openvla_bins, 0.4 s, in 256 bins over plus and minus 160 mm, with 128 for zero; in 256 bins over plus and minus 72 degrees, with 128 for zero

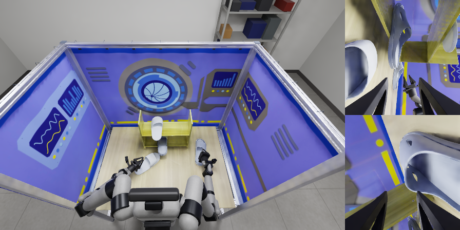R 268 325 1321, 1 -46 89, -32 84 44, 39. L -253 371 1237, 66 -48 58, 12 -70 -71, 41. Camera 1310, 1 -65 -76

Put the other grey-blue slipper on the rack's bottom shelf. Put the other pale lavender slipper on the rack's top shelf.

129 128 128 128 128 128 110 127 147 155 121 130 139 116
